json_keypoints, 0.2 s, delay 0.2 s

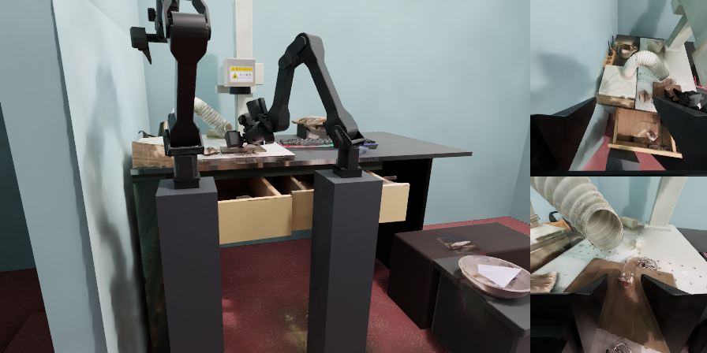R 411 10 31, 89 26 -38, 29 -96 1, 46. L 241 260 312, 68 11 -73, 17 -99 0, 85. Camera -795 204 237, 94 -22 -27, -23 -97 0
{"right": {"points": [305.0, -21.3, 76.8, 401.8, 41.8, 30.5, 420.9, -21.8, 31.3]}, "left": {"points": [160.0, 245.7, 399.0, 249.9, 207.9, 311.7, 232.5, 311.1, 311.9]}}

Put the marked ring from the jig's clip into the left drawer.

{"right": {"points": [310.5, -13.0, 72.2, 410.7, 45.1, 26.6, 426.5, -19.2, 27.5]}, "left": {"points": [159.6, 245.5, 399.0, 249.7, 207.1, 311.8, 232.2, 311.4, 311.9]}}
